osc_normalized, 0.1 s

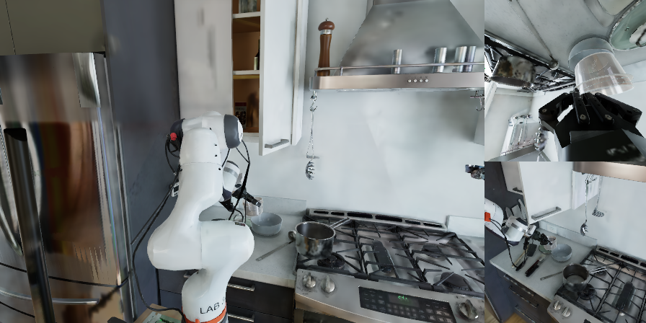R 695 76 195, 52 -58 -63, 72 69 -5, 8. Camera -510 -303 713, 91 35 -23, 36 -93 0

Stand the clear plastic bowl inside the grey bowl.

[0.000, 0.000, 0.000, 0.000, 0.000, 0.000, 1.00]
